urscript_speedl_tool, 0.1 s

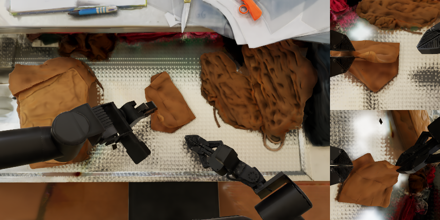R 81 884 63, -68 55 49, 60 1 80, 0. L -43 853 164, 47 82 34, -67 58 -47, 9. Camera 962, 0 98 18, 100 0 0

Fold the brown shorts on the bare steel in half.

speedl(in_tool([0.069, 0.001, -0.070, 0.00, 0.00, 0.00]), a=5) # right
rq_move(255) # right
speedl(in_tool([0.003, 0.095, 0.037, -0.25, -0.01, 0.02]), a=5) # left
rq_move(255) # left
